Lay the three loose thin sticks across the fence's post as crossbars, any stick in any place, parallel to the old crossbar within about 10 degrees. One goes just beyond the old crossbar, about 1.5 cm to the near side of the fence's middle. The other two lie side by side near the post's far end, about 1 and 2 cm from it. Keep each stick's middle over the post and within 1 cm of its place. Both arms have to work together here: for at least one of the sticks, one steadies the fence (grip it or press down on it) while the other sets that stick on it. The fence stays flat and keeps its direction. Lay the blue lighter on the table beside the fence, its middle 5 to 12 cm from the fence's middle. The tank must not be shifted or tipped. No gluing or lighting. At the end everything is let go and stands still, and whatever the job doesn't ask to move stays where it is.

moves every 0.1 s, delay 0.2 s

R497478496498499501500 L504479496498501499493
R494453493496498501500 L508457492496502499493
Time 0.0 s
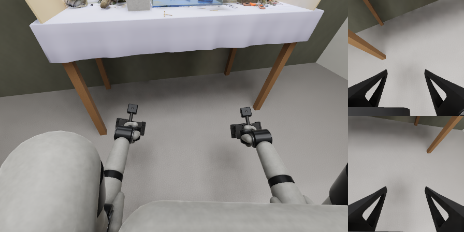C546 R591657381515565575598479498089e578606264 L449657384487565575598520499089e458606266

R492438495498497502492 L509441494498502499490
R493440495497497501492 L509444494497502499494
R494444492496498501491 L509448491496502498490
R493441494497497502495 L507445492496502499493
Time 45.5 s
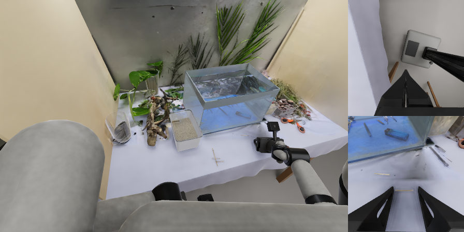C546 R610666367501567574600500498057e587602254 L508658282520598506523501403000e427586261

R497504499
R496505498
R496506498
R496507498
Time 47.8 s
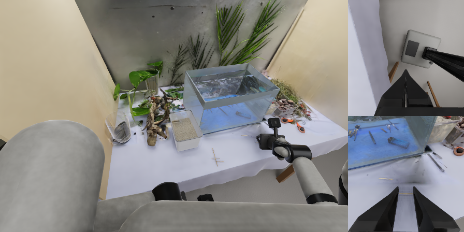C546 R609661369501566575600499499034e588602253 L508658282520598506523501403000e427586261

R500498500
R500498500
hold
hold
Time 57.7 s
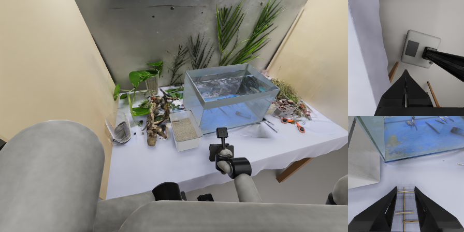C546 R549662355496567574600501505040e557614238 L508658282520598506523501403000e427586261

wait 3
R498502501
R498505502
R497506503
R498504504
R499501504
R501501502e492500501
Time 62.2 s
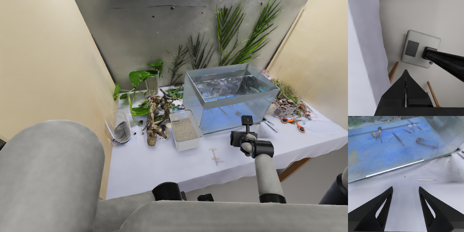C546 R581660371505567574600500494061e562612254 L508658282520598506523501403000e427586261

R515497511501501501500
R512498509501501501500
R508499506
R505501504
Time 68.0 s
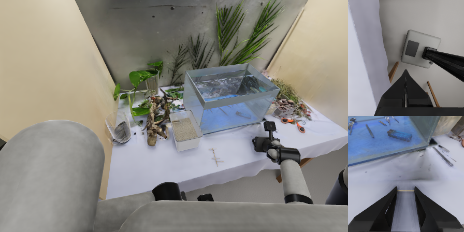C546 R607666368503567574600500496040e574608255 L508658282520598506523501403000e427586261

R499499500500500500495
R499495500500500500505
R499491500
R492484498
R485478496501499500500
R475485493
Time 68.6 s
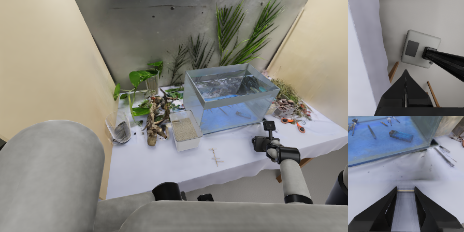C546 R605664368502567574600500497040e573609254 L508658282520598506523501403000e427586261

R470496489499499500500
R467502487
R469500488500499500500
R471498489
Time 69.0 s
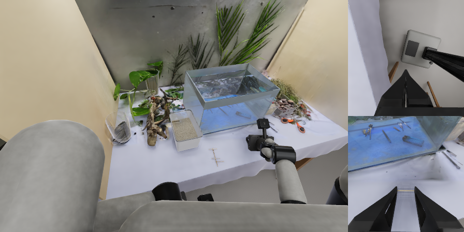C546 R593660365500567574600501499040e570611249 L508658282520598506523501403000e427586261

R471498489500499499500
R470499489
R471498490499500499500
R471498490499500500500
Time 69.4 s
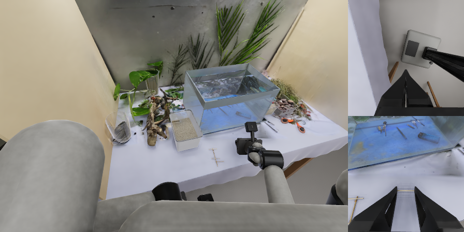C546 R579660361498567574600501502040e565613243 L508658282520598506523501403000e427586261

R471497490500499499500
R471498490
R471499489500499499500
R475498491
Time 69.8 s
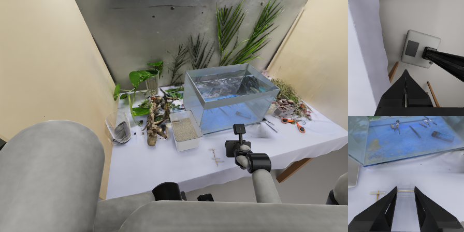C546 R565660358497567574600500504040e561613239 L508658282520598506523501403000e427586261

R480498493
R484498495500500500500
R488498495
R492497496
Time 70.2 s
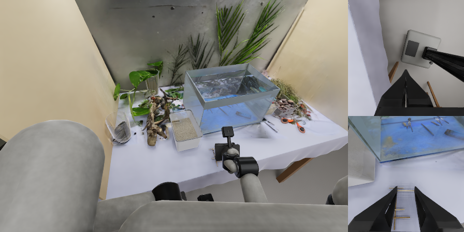C546 R553660355495567574600501506040e557614236 L508658282520598506523501403000e427586261

R493497497
R499501499
R501504500
R501505500
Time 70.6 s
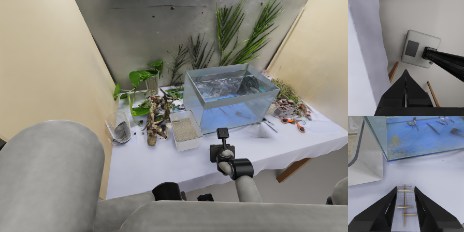C546 R548660353494567574600501507040e556614235 L508658282520598506523501403000e427586261

R500506500
R500506500
R501504500
R503502500
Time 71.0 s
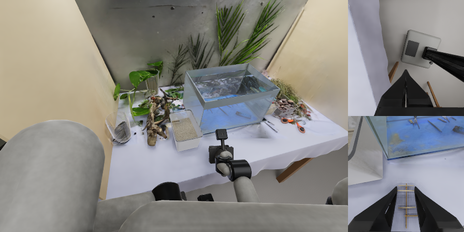C546 R548662353495567574600501507040e555614235 L508658282520598506523501403000e427586261

R504500501
R504500501
R504500501
R504500501
R502499501
R502499501
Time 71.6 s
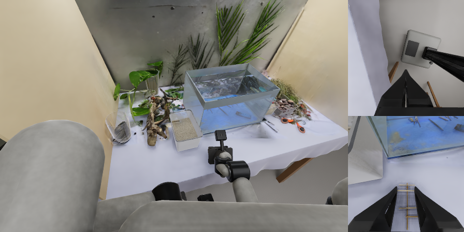C546 R547663353495567574600501507040e555614235 L508658282520598506523501403000e427586261

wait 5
R501501500
R502504499
R501505499
R500504499
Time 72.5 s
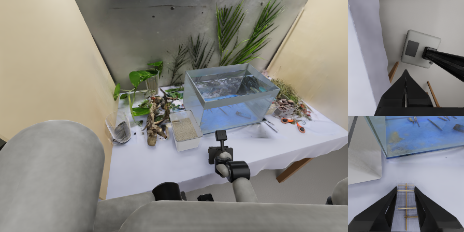C546 R548663353495567574600500506040e555614235 L508658282520598506523501403000e427586261

hold
hold
hold
hold
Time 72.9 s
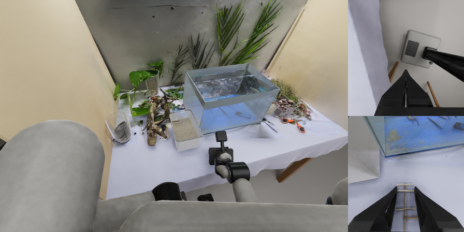C546 R548665353496567574600500506040e555614235 L508658282520598506523501403000e427586261

R499500500
R498501500
hold
hold
hold
hold
hold
R499499500
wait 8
R499499500
R499499500500499500514
R499499500500499500512
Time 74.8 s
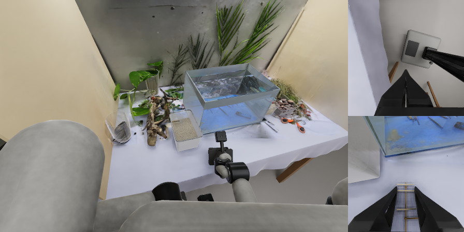C546 R548665353496567574600500506040e554614235 L508658282520598506523501403000e427586261

R501499500500500499507
hold
hold
hold
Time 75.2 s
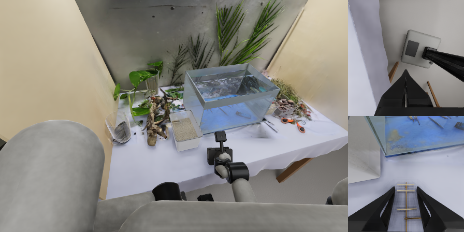C546 R548665353496567574600500506050e554614235 L508658282520598506523501403000e427586261

R500495500
R499490500
R504478500499499500500
R509471500499498499500
R521463501497495499500
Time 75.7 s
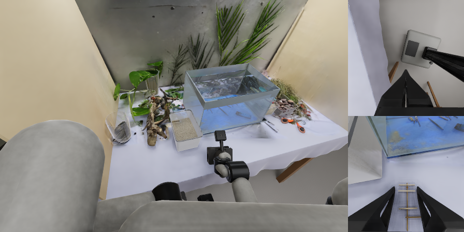C546 R547663352495568573600500506050e555614235 L508658282520598506523501403000e427586261

R532460501494493499500e531496512
R539454504494492497500
R534454503494490498500
R535455502494490498500
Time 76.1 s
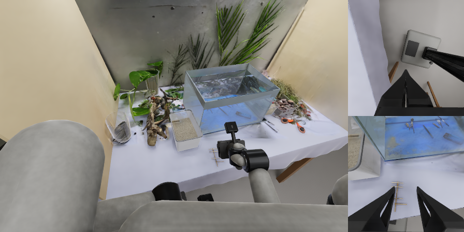C546 R557649351492573568599499513050e564612237 L508658282520598506523501403000e427586261

R536455502494491497500
R535455502494491497500
R535454502493491497500
R536454502493491497500
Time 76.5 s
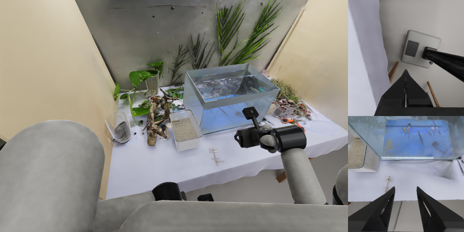C546 R572632351485580558597499526050e583606245 L508658282520598506523501403000e427586261

R536454502494490497500
R538456501493491497500
R538459499492492497500
R539457500492492496500e541430507
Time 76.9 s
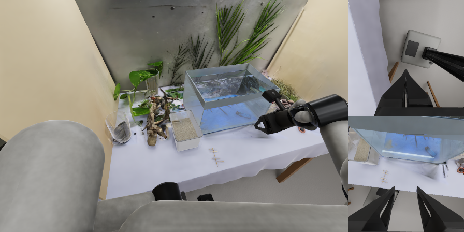C546 R586614351480585548592500539050e603589252 L508658282520598506523501403000e427586261

R539456501493491496500e536424504
R526471502497495496500
R509488501
R496502498
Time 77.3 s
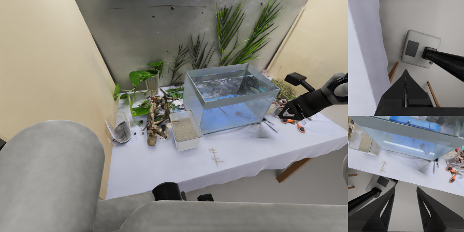C546 R601598351479590537588500548050e617566255 L508658282520598506523501403000e427586261

R496503498
R496500499
R496500499
R497499499
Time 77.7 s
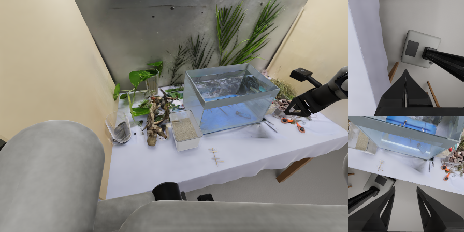C546 R603597351480591537587499549050e619562255 L508658282520598506523501403000e427586261

hold
hold
hold
hold
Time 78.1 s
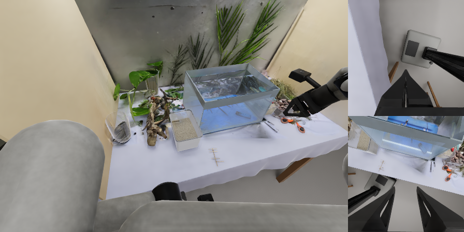C546 R602597351479591536587500549050e619562255 L508658282520598506523501403000e427586261

hold
B504497505
B507493509
B510489512
B512486513
B512485513
B512485513
B512485513
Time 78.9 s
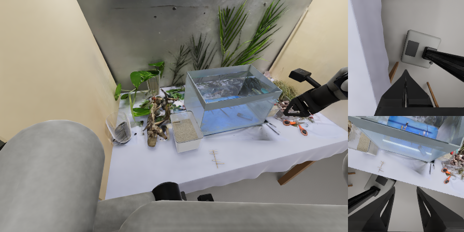C547 R603595347479591536587500549050e620560251 L509656278520598506523501403000e428584257

B512485513
B512485513
B512485513
B512485513
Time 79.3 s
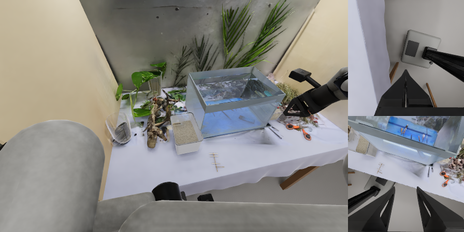C546 R604597350479591536587500550050e621562254 L510658280520598506524501403000e430586259

B512485513
B512485513
B512485514
B512485513
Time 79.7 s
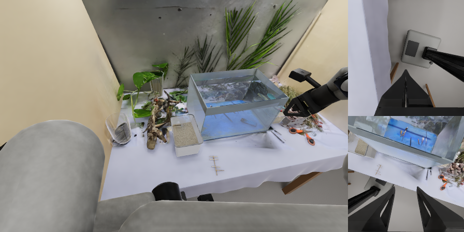C546 R604594350479591536586500550050e622559255 L511654280520598506525501403000e430582258

B512485513
B512485513
B512484513
B512484514
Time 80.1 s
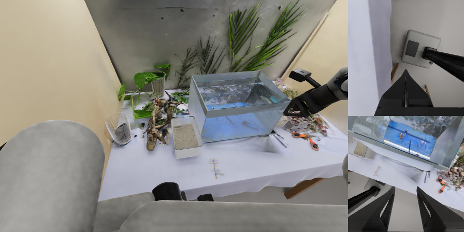C546 R604596352479591536587500550050e621561256 L510657282520598506524501403000e430585261

B512484514
B513485513
B513485513
B512485513
